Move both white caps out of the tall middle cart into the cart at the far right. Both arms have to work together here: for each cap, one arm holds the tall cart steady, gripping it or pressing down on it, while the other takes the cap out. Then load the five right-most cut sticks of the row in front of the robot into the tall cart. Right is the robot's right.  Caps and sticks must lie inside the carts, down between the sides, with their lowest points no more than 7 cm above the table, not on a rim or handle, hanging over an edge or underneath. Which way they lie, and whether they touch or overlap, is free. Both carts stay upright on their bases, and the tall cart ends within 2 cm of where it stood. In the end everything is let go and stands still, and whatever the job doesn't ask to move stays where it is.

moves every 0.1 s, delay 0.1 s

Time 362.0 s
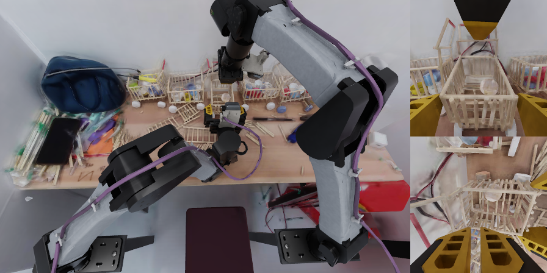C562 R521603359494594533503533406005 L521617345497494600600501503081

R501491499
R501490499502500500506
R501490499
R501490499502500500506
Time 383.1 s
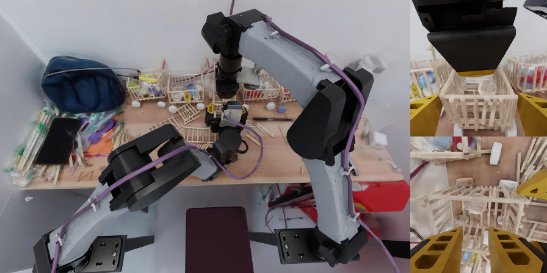C562 R522614356507596526503526403026 L522617346500494600600502500081

R509508512503503497500
R507507512503502498500
R506510511502502498500
R506511511502502498500
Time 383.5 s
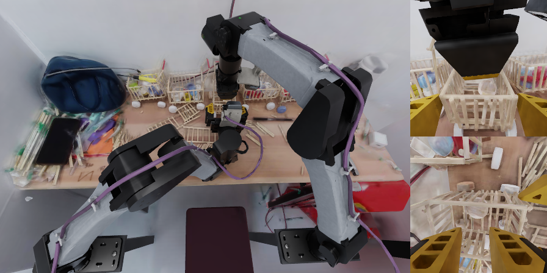C562 R523615356509596526504526403027 L522617346500494600600502500081

R506513510
R505514510501502498500
R506514509
R506513509
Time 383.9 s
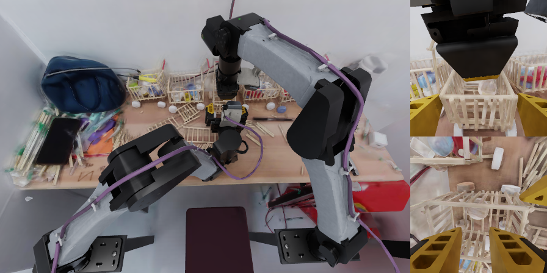C562 R523616356509596526504526403027 L522617346500494600600502500081

R506511509
R506510509
R506510509
R506510509
R506510509
R506510509
R506510509
R506510509
R506510509
R506510509
R506510509
R504509507
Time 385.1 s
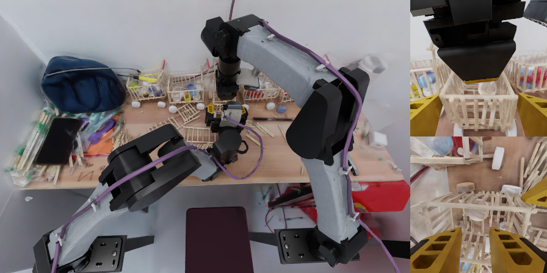C562 R523617357510596527504526404027 L522617345500494600600502500081

R503507505
R503504504
R504503504
R504503503
R503503503
R504503503
R504503503
R503503503
R503503503
R504503503
R503503503
R507505504499502499500
R511507506
R511508507499503499500
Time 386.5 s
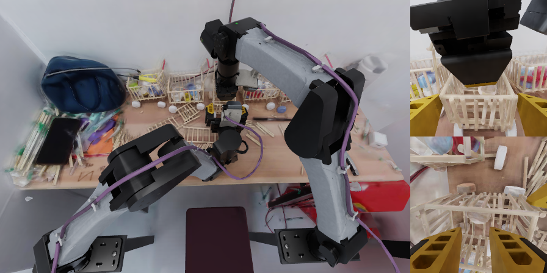C562 R523619357511596526504526403027 L522617345500494600600502500081

R511507508
R509508506500502499500
R507509505499501499500
R506510503
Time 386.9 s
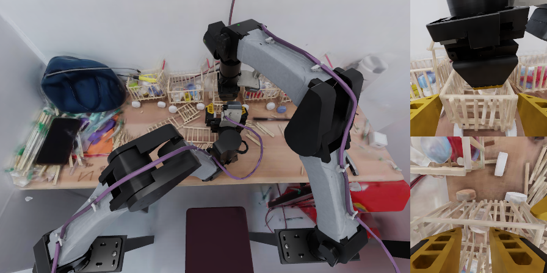C562 R525620358511596525502525403027 L522617345500494600600502500081

R504509503
R504508503
R503505502
R502504502
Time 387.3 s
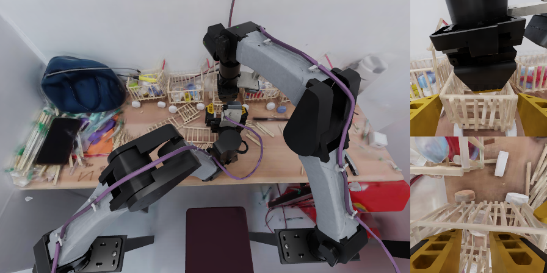C562 R525621358512596525502525403027 L522617345500494600600502500081

R501502502
R501501502
R501500502
R501498502
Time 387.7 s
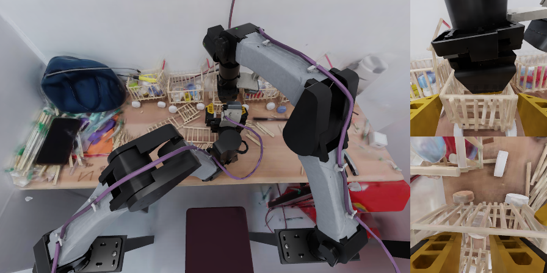C562 R525622358512596524502524403027 L522617345500494600600502500081

R501496502
R502496502
R502496503
R502497503
R502496503
R501496502
R501496502
R502496502
R502497503
R502496503
R502496502
R502496502
R502496502
R501496502
R501496502
R500496500501500500505
R499495499501499500505
R499496498500499499507
